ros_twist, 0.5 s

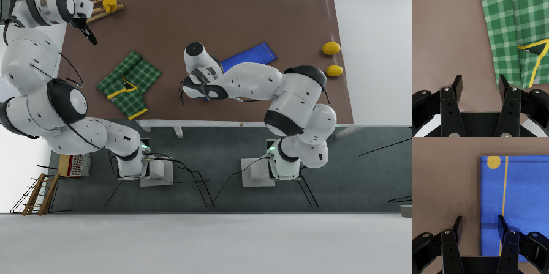R 309 60 21, 0 1 -100, 58 -81 -1, 51. L 455 543 227, 0 1 -100, -78 -63 0, 51. Camera -237 15 1139, 25 0 -97, 1 -100 0

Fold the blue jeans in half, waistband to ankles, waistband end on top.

right_twist: {linear: {x: 0.000, y: 0.000, z: 0.000}, angular: {x: 0.00, y: 0.00, z: 0.00}}
right_gripper: {position: 0.051}
left_twist: {linear: {x: 0.001, y: 0.003, z: -0.001}, angular: {x: 0.00, y: 0.01, z: 0.00}}
left_gripper: {position: 0.051}
